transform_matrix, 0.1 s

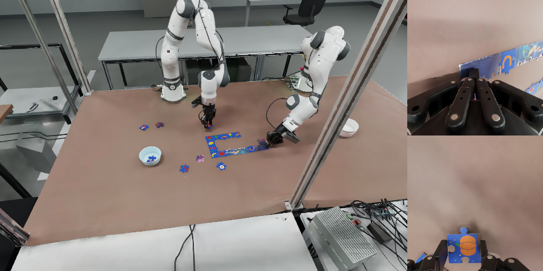R 386 -315 39, 1 1 -100, -74 68 0, 44. L 587 7 16, 1 -57 -82, 1 -82 57, 0. Camera 1492 -486 987, -73 9 -68, 12 99 0
right matrix: -0.676 -0.737 0.009 0.386 -0.737 0.676 0.007 -0.315 -0.011 -0.002 -1.000 0.039; gripper: 0.044
left matrix: 1.000 0.012 0.011 0.587 0.016 -0.822 -0.569 0.007 0.002 0.569 -0.822 0.016; gripper: 0.000

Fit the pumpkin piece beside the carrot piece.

right matrix: -0.557 -0.831 -0.001 0.402 -0.831 0.557 0.000 -0.278 0.000 0.001 -1.000 0.038; gripper: 0.033
left matrix: 1.000 0.014 0.009 0.588 0.016 -0.823 -0.567 0.006 -0.001 0.567 -0.823 0.011
